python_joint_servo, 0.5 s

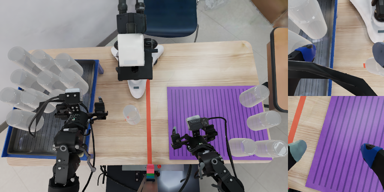R joints -22 41 -19 121 31 -20 -29, 235 -145 133, 64 18 -75, 25 -97 -1, 86. L joints 2 -26 -4 127 -22 15 67, 317 214 250, 77 4 -64, 3 -100 -2, 81. Camera 141 -13 868, 29 4 -96, 0 -100 -5
right.servo_j([-0.386, 0.708, -0.338, 2.105, 0.533, -0.348, -0.512])
right.gripper.move(0.086)
left.servo_j([0.038, -0.460, -0.070, 2.219, -0.390, 0.264, 1.173])
left.gripper.move(0.081)

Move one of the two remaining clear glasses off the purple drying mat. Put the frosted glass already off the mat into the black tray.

right.servo_j([-0.968, 0.750, 0.298, 2.116, 0.863, -0.318, -0.242])
right.gripper.move(0.087)
left.servo_j([0.062, -0.388, 0.262, 2.081, -0.335, 0.084, 1.004])
left.gripper.move(0.082)
